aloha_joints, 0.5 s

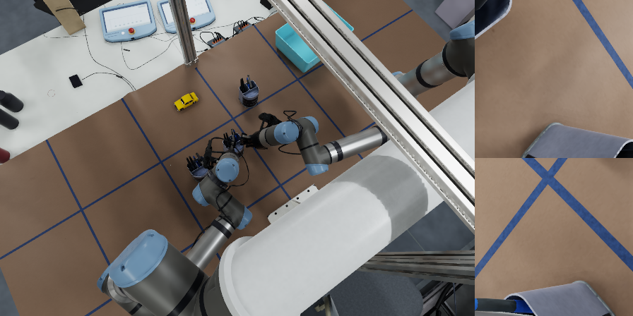R joints 20 -49 93 -68 82 123, 426 39 106, 41 30 -86, -62 -60 -50, 26. L joints -24 -113 -105 -119 -87 -123, 425 115 106, 40 -30 -87, 61 -62 50, 26. Camera 61 329 1361, 25 -17 -95, -56 -83 0
[-0.414, -1.966, -1.839, -2.074, -1.520, -2.153, 0.30, 0.342, -0.851, 1.616, -1.187, 1.430, 2.155, 0.30]

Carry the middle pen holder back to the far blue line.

[-0.415, -1.975, -1.820, -2.087, -1.524, -2.147, 0.00, 0.345, -0.844, 1.595, -1.169, 1.436, 2.148, 0.00]
